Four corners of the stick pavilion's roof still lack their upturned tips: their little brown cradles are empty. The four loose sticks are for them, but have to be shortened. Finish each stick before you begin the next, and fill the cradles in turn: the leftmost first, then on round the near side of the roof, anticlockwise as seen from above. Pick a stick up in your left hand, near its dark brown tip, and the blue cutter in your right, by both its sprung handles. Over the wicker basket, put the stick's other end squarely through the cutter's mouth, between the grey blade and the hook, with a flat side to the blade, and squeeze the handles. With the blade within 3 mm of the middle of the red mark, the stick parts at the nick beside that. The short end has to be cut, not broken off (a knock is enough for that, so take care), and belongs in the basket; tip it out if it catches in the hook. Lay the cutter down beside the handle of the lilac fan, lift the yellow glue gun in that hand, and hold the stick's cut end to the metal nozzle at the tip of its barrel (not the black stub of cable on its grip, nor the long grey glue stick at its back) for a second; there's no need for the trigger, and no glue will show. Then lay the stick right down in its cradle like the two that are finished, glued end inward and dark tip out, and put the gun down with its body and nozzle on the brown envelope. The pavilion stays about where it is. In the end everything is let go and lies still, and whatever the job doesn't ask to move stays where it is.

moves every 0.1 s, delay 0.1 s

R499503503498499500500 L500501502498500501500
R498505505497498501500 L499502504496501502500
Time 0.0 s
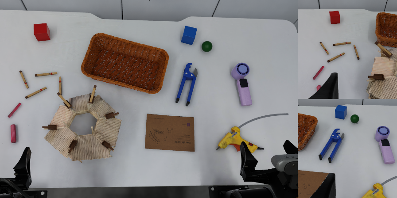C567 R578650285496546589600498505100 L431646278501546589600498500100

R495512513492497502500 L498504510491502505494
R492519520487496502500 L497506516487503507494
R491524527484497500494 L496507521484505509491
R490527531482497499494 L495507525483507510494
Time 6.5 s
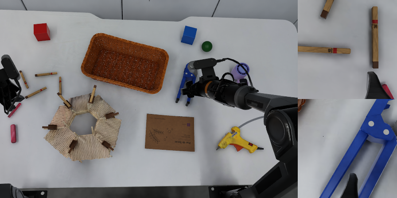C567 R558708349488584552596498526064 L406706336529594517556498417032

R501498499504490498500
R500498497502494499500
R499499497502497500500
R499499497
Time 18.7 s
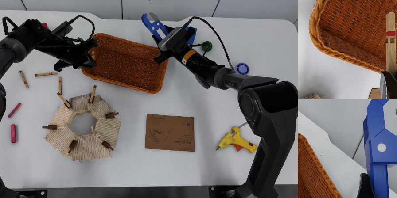C567 R520680385440524577570469564044 L469681357555582514577443530006

R480506479502476494500 L540466504487481489494
R483509477500476494500 L540466504487482489494
R487512475498477493500 L540467503486482489494
R490515473497477493500 L539468501485482489494
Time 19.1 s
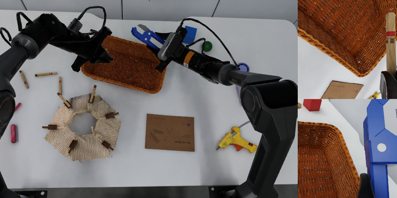C567 R515684379424529558548463580044 L482674358561578514561442553006

R494516474497479493500 L539468500484482489494
R497516475497481493500 L539468499484483489494
R498511481497486495500 L537468499484484489494
R498506487498491498500 L533470499486486490494
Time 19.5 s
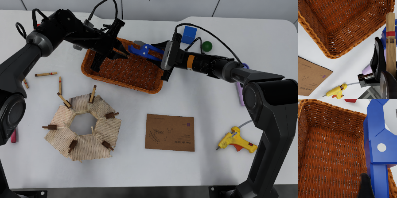C567 R515691370417540538523462590044 L497668357568573512541449576006

R498502492498494500500 L526474499489489492494
R498499496499497501500 L521477500491490493494
R498497498 L518479501492491494494
R498496499 L516481501493492494494
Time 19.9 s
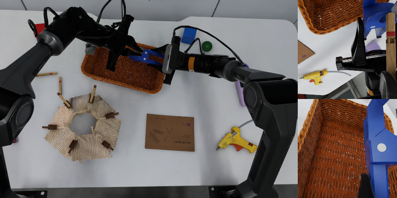C567 R515693368416543534518463591044 L504664357571569511528458586006

R498496499 L513482501495494495494
R497496499 L509486503496495495494
R498496500 L507489505496496495494
R498497500 L506491505497496496494
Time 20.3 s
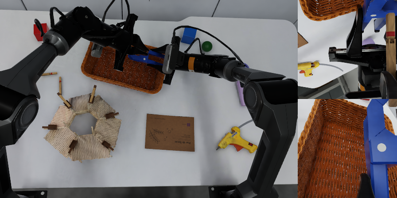C567 R514692368416542534518464591044 L508664357573567510522463590006

L503492506499497497494
L500492506501498497494
L499491506502499497494
L499489506502499498494
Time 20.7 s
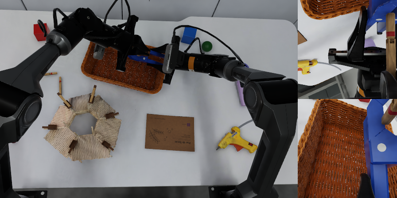C567 R514692368415541533518464591044 L509666357574567509520466592006

L498488505502499498494
L497488505502498498494
L497488505502498498494
L497488505502498499494
L498489504
L499489503
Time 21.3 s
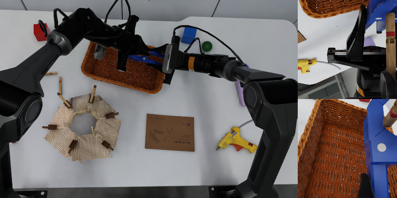C567 R514692368415541533518464591044 L509666358574566509520466592006

L499491502
L499493502
L499496501
hold
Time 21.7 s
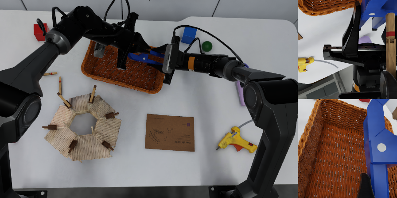C567 R514692368415541533518464591044 L509663358575566510519464592006

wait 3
L498501500500501499494
L497501501500502498494
L496502501500503498494
L496503501499503497494
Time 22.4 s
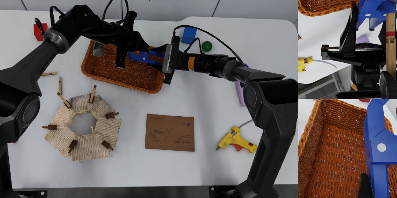C567 R514692368415541533518464591044 L507663359575565511518464591006

L497507502499503498494
L498512503
L498518505
L498519505
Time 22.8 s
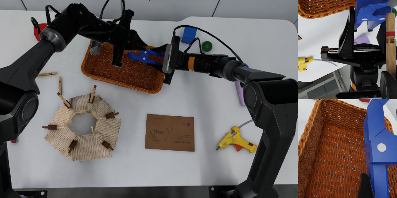C567 R514692368415541533518464591044 L506664360576564510520463591006

L498517504
L499515504
L499514504
L499514504
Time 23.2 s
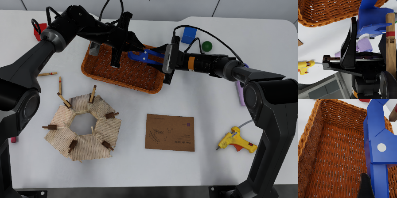C567 R514692368415541533518464591044 L505667361576564509520463591006

L499514504
L500513504
L500512504
R500500500500500500494 L501510503
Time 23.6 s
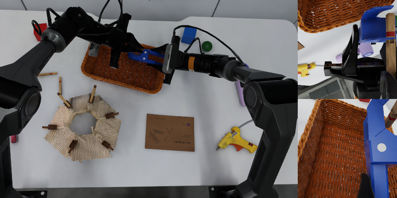C567 R514692368415541533518464591044 L504670362576564508520464591006

R501500500500500500494 L501507502
L501506502
L502505502
L502505502
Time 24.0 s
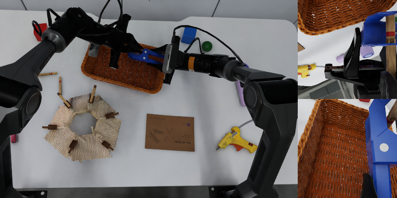C567 R514692368415541533518464591040 L504670362576564508521464591006

L502506501
L501505501
L500504500
L500502500
